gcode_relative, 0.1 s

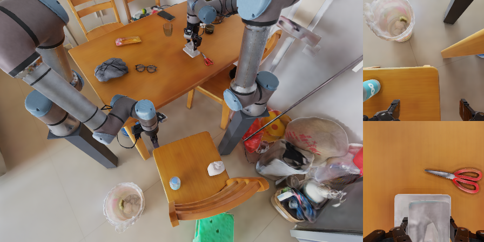R 429 -231 97, -1 0 -100, -85 -52 1, 59. L -124 53 -44, 1 0 -100, 98 20 1, 87. Camera -532 -44 855, 49 -6 -87, -12 -99 0

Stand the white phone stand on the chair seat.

T1 G91 G1 X0.0 Y0.0 Z0.0 A0.0 B0.0 C0.0 S18.7
